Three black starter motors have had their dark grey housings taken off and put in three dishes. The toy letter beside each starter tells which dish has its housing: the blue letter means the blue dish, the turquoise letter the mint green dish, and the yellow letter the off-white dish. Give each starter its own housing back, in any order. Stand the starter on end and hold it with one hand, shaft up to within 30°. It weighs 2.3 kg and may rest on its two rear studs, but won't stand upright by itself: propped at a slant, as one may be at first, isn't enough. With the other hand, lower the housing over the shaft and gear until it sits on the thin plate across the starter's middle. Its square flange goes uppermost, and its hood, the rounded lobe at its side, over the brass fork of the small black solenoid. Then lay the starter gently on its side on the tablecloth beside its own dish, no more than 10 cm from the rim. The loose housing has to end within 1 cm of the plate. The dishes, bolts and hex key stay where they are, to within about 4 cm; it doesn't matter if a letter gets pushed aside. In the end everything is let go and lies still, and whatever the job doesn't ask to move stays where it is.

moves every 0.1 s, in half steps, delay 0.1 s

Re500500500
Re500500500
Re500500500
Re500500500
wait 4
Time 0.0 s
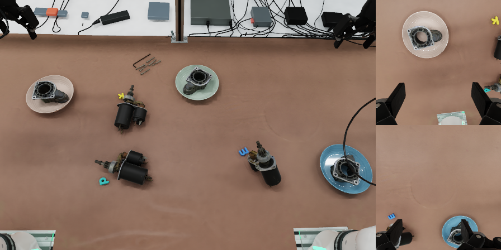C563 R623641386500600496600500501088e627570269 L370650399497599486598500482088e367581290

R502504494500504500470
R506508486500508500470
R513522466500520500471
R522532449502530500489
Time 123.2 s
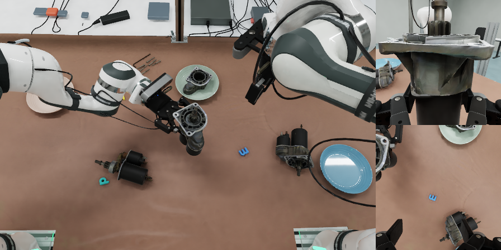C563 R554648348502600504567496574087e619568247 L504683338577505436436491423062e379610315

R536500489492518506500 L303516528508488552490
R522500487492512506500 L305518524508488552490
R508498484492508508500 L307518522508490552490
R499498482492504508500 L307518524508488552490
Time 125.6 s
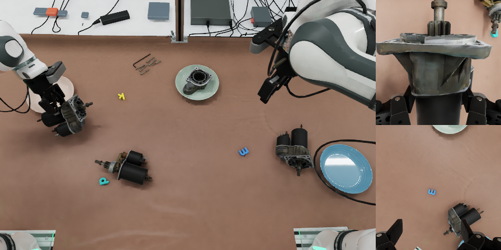C563 R561648347500600500574500567087e621568244 L386717366536584460510454412062e358587297

L425490528509512526490
L421474530511512522490
L419466528513512520490
L419464524513514520490
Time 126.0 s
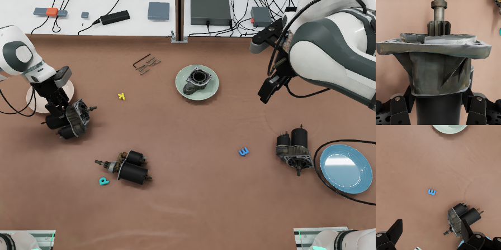C563 R561648347500600500574500567087e621568244 L386721367533585459512453413062e359589300

L423466520511514520490
L425466518511514520490
L425466518511514520490
L425466518511514520490
R496504506502504500470 L425470520507516520490
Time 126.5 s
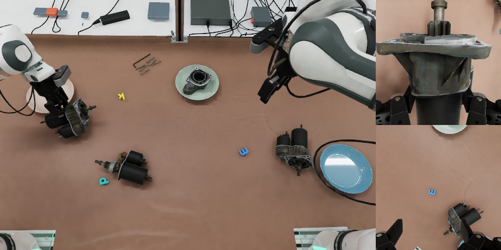C563 R561648347500600500574500567087e621568244 L386721368533585459513453413062e359589301

R492508510502508500470 L425474524503518522490
R485518524502520500471 L425482532495522524490
R477528535500532500489 L425490538485524526490
R464546553500548498500 L427496544483524526490
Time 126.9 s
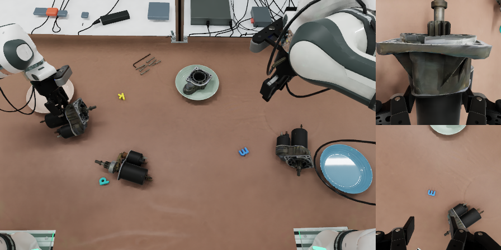C563 R561648348499600500577500564057e620568245 L385722368531584456511451414062e359591303

R452562569498558498500 L427500548483524526490
R439576590498570498500 L431504544491522526490
R433582608498580496500 L433502536495520526490
R428586620498586496500 L435498526501516526490
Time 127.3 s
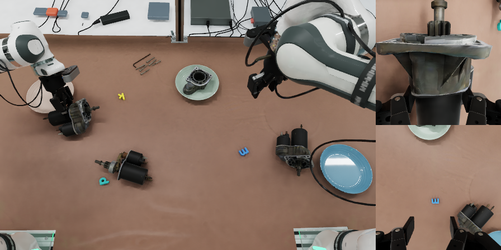C563 R556655355498600500592502539058e619569253 L387726372527580446509443419062e360600310

R426590624498588496500 L437490518501516526490
R424590626498590496500 L437496518505516524490
R422590626498590496500 L437504516505516524490
R418590622500590496500 L441518518505516522490
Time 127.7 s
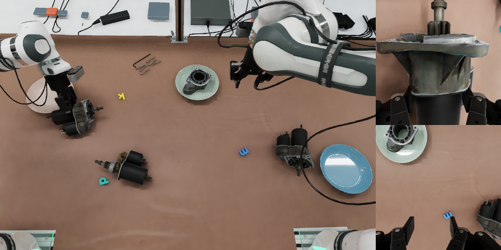C563 R548667369498600500600502494058e615573272 L389727373525579444510441420062e361604313

R414592621500590496500 L445530518505516522490
R416596620500590494500 L445536520507518520490
R418598622500590494500 L443540520507518520490
R418598622502590494500 L439538520509518520490
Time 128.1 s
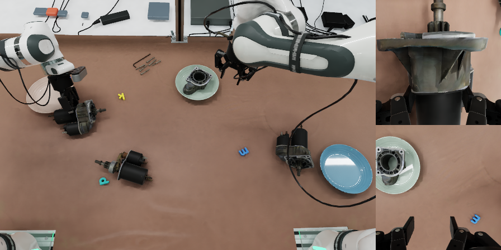C563 R538678384497600499586502449058e610582290 L391728373524579443511440421062e362605314

R420600622502590492500 L435538520509516520490
R427596614502584492500 L433538520509516520520
R431594606500578492500 L433538520509516520520
R439590594500568490500 L433538520511516520520
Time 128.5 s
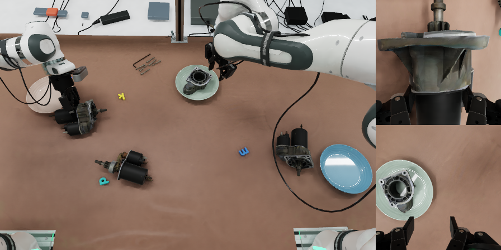C563 R528690398496600499556501417058e601596304 L391728373524578443510439421064e363606314

R445586586500562490500 L433538520511516520516
R454586571502550490500 L433532518509516520500
R460588557502540490500 L437522518508514516500
R471592537502526492500 L449490528506510512500
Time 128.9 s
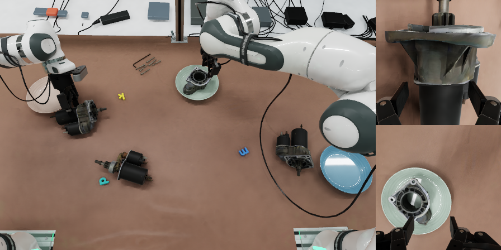C563 R521700409496600499530500404058e593612312 L388728375519581444511442419082e364606314

R479596523502516492500 L453464541504510508500
R488582512502510492500 L451440547502510508500
R490566508502508492500 L448426550502508508500
R490546508504506492500 L451420545502508508500
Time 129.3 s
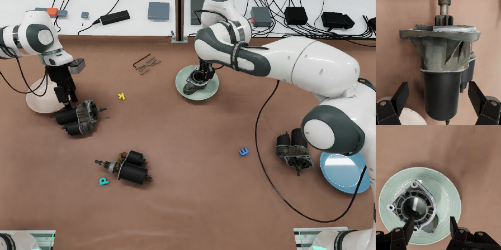C563 R520710412497600498523499403058e590622315 L387721380518582445510443419082e364606314

R490532506504506492500 L451416535502506508500
R490526504504504492500 L455426521502506508500
R490526504504504492500 L458432509502506508500
R492528502504504492500 L458452501502506510500
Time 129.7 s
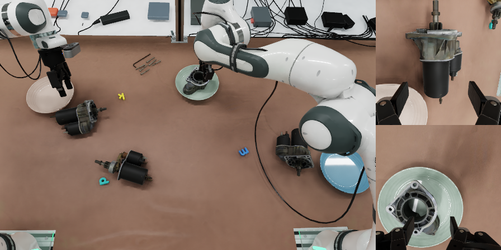C563 R519711413497600498522499403058e589624316 L386707386517582445509443418082e364605314

R494530502504504492500 L460468497502504510500
R494528502502504492500 L460486495502504510500
R496520504504502494500 L460500495500504508500
R500510506 L460508495500504508500
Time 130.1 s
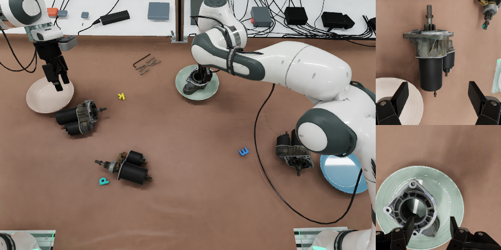C563 R518714413499600499521499402058e588626316 L385700386517582445509443418082e364604313

R504500504 L462510495500504508500
R506494504 L462510497502504508500
R504492502 L462510497502504508500
R504494498 L466510497502504506500
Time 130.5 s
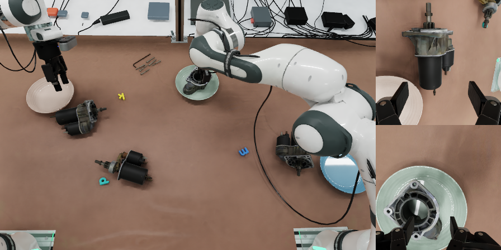C563 R518715414500600500521500402058e587627316 L384700386516582445510443418082e364604313

R504498496 L476508497
R504498494 L488506496
R504498494 L496506496
R504498494 L500504496
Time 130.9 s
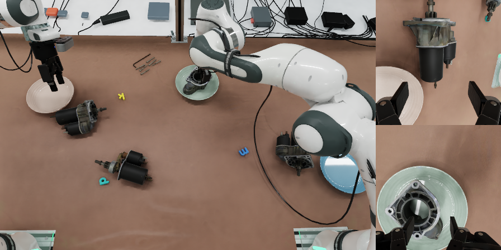C563 R518715414500600501520501402058e587627316 L380701386513582445511444418082e363604313

R504498494
R502498494
R502498494
R500498494 L502496500
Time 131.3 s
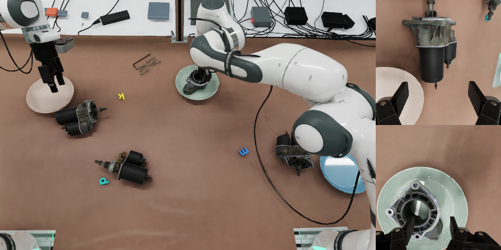C563 R518715414500600500520500402058e587627316 L380702386513582445510444418082e363603313

R500498496 L502496500
hold
hold
hold
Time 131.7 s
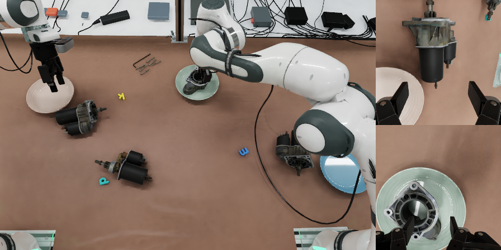C563 R519714413500600500521500402058e587626316 L380701386513583445510444418082e363603312

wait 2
R498512500
R498522500
R500546500
R500566502
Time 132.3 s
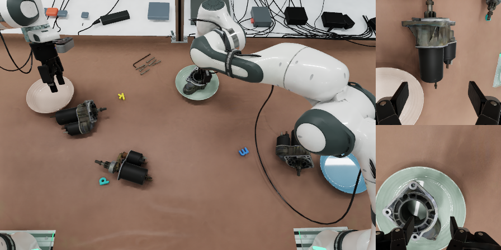C563 R519716413500600500521500402058e588626316 L380701386513583445510444418082e363603312

R500578504
R498584506
R498570510
R498554512
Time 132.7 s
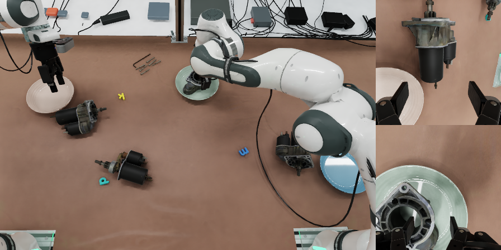C563 R519725412500600499521499402058e588628316 L380701386513583445510444418082e363603312

R500532512
R500516514
R500508516502498498460
R500508514502498498460
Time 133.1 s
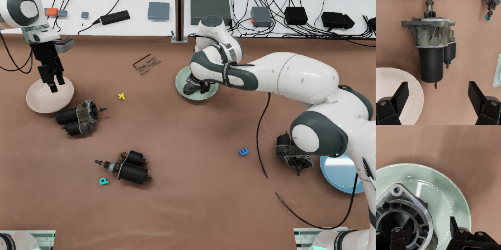C563 R519730411499600499521499402057e587631317 L380701386513583445510444418082e363603312

R500508514502498498460
R500508514502498498461
R498508512500500498477
R498508510500500498478
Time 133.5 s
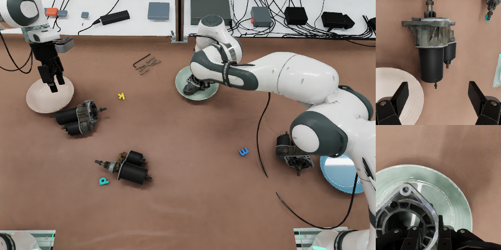C563 R519729412500600499521499402022e587631317 L380701386513583445510444418082e363603312

R498508510502500500478
R498508510
R498508510
R498508510
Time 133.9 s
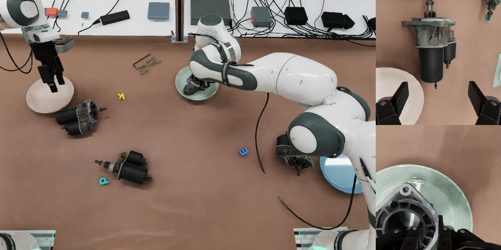C563 R519729412500600498521498402022e587632317 L380701386513583445510444418082e363603312

R498508510
R498496510
R498484510
R498448510
R498412508502498500490
R492360500502492500490
R486316490502484500490
R477302473502474500490
R469306459500468502490
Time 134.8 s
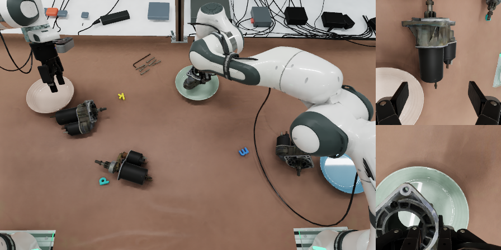C563 R518716413501600499525499403022e587629316 L380701386513583445510444418082e363603312

R458350439500456502490
R448392428500448502490
R437436410500432502490
R433464394498422500490
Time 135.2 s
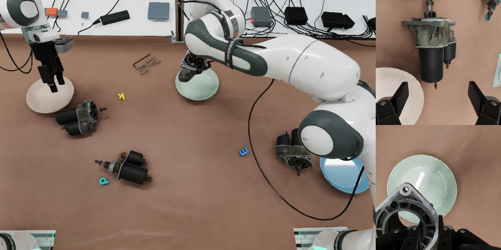C563 R511696407500600500546500411022e586620312 L380701386513583445510444418082e363603312

R428474382500412498490
R426474380502408500490
R424470382504406500490
R428466382504406502490
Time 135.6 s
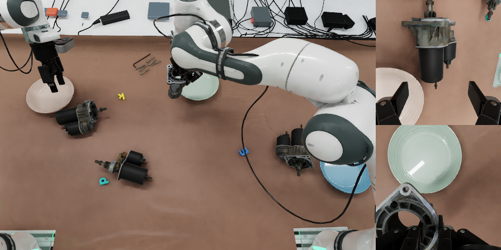C563 R499697392500600498580498440022e583615308 L380701386513583445510444418082e363603312

R435474392504414502490
R443482402504422502490
R452518417504434502490
R458550427504444502490
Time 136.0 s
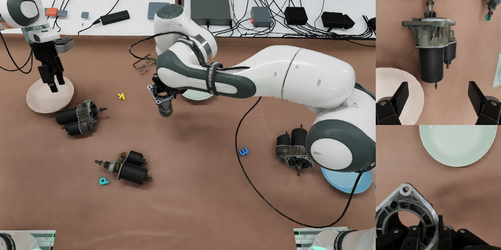C563 R487698376501600498598499479022e581613304 L380701386513583445510444418082e363603312

R466582437504456502490
R468602445504466502490
R475600461504476502490
R479590473504484504490
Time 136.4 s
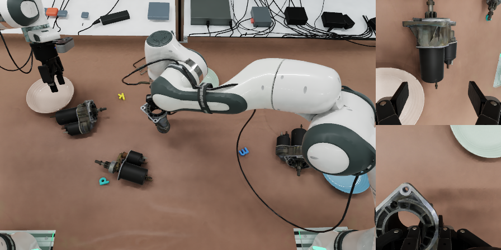C563 R482712367502600498600498501022e578614303 L381701386513583446510444418082e363603312

R486566488504490504490
R490546496504494504490
R494526502504496504490
R494512502
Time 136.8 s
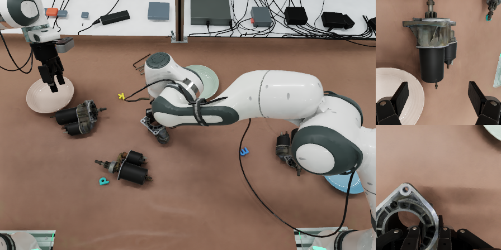C563 R481727365502600498600498506022e576620305 L381701386513583446510444418082e363603312

R494504502
R492500500
R492498500
R494502500
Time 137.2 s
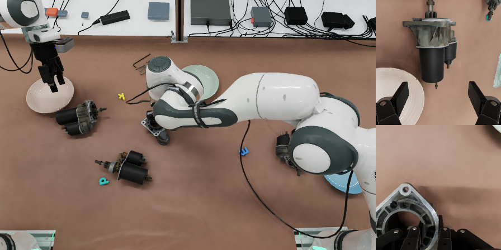C563 R481731365501600498600499506022e576622305 L381701386513583446510444418082e363603312

R494500498
R494500498
R496500498
R496500498
R496500498
R498500496
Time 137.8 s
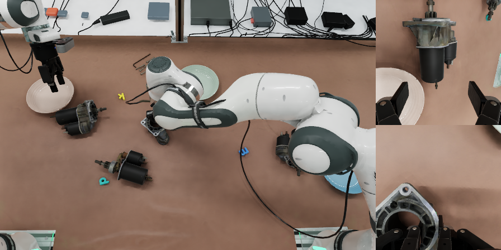C563 R480731365501600499600499507022e576622305 L381701386513583446510444418082e363603312

R500500496
R502500496
R502500496
R502500496500500500522
